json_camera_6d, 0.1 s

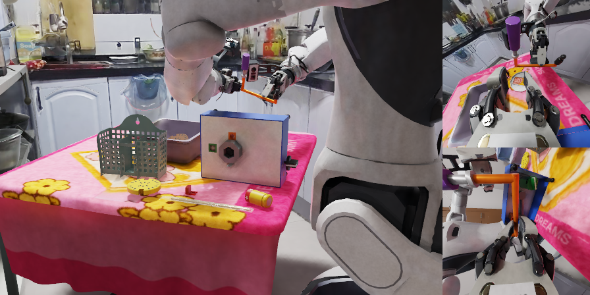R 133 -154 1241, -55 54 -64, -4 75 67, 9. L 41 -194 1195, 47 -16 87, 84 38 -39, 31. Camera 395, 0 -96 -28
{"right": {"position": [0.133, -0.154, 1.241], "rotation": [-0.836, -0.387, 0.389, -0.035, 0.746, 0.665], "gripper": 0.009}, "left": {"position": [0.041, -0.194, 1.195], "rotation": [0.270, -0.908, -0.320, 0.838, 0.385, -0.386], "gripper": 0.031}}

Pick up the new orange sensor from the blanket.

{"right": {"position": [0.129, -0.155, 1.234], "rotation": [-0.831, -0.394, 0.393, -0.050, 0.756, 0.653], "gripper": 0.000}, "left": {"position": [0.044, -0.196, 1.203], "rotation": [0.276, -0.905, -0.324, 0.828, 0.395, -0.397], "gripper": 0.030}}
